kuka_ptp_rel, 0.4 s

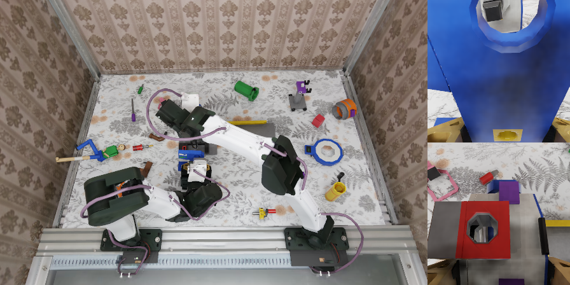R joints 58 129 122 -55 37 47, 371 95 171, 71 0 -70, 1 -100 1, 56. L joints -69 95 24 29 -66 -32, 241 90 68, 96 3 -29, 0 -99 -12, 48. Camera -158 1 948, 49 3 -87, 0 -100 -3

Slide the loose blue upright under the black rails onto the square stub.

R: GRIP(15.4)
L: PTP_REL {A1 1.33, A2 3.78, A3 -0.05, A4 6.62, A5 0.66, A6 0.17}
L: GRIP(2.8)
